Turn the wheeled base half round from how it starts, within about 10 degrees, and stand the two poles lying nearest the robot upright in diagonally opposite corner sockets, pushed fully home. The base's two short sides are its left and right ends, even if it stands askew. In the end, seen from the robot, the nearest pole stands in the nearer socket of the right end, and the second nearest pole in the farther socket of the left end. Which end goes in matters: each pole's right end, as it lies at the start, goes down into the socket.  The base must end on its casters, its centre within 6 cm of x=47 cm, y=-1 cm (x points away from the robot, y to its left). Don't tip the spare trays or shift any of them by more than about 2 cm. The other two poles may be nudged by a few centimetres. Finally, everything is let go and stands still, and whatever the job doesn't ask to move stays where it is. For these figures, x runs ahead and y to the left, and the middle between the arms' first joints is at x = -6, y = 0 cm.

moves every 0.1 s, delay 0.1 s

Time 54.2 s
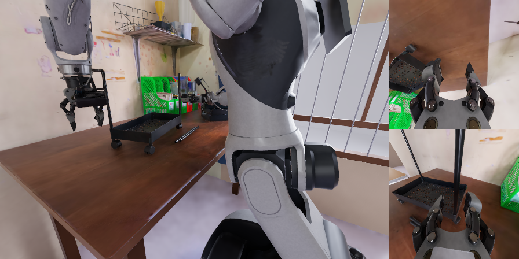C518 R478533492400500493493500600049e600484516 L417541369500600501422500437056e460423331

R525492503
R521493503
R518493502
R515493502
R512494501
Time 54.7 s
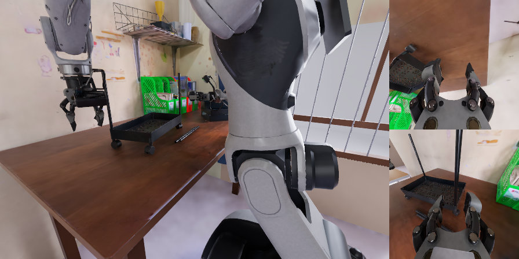C518 R489530493400500493493500600049e609478514 L417541369500600501422500437056e460423331

R510494501
R508495501
R506496501
R506496500
R507495500
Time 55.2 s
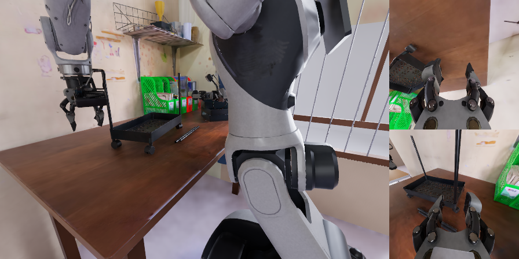C518 R493529493400501493493499600049e613475512 L417541369500600501422500437056e460423331

R507495500
R504497501
R501498500
R500498500
R500498500
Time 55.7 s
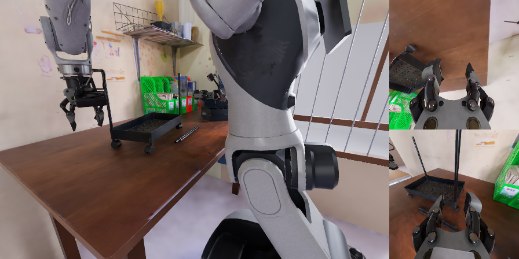C518 R495528493400501493493500600049e614473512 L417541369500600501422500437056e460423331

R500497500
R500497500
R500498500
R500498500
R500498500
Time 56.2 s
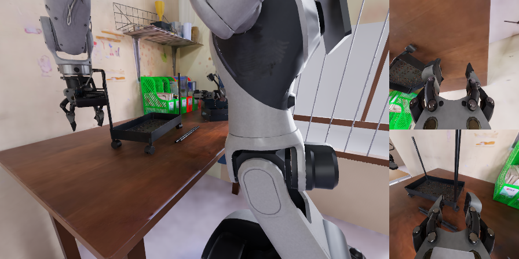C518 R496528494400501493493500600049e614473512 L417541369500600501422500437056e460423331

R500498500
R500498500
hold
hold
hold
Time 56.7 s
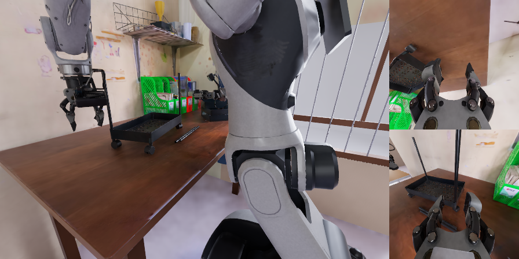C518 R496528494400500493493500600049e614473512 L417541369500600501422500437056e460423331

done
